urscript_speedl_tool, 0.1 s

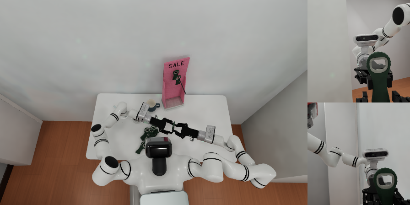R 113 1014 348, -95 6 31, 31 1 95, 29. L 94 1039 356, 93 8 -36, -36 4 -93, 49. Camera 1411, -1 89 46, 100 1 0

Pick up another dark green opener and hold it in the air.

speedl(in_tool([0.001, -0.003, -0.064, 0.00, 0.00, 0.00]), a=5) # right
rq_move(255) # right
speedl(in_tool([-0.016, 0.006, -0.097, 0.01, -0.14, 0.22]), a=5) # left
rq_move(50) # left
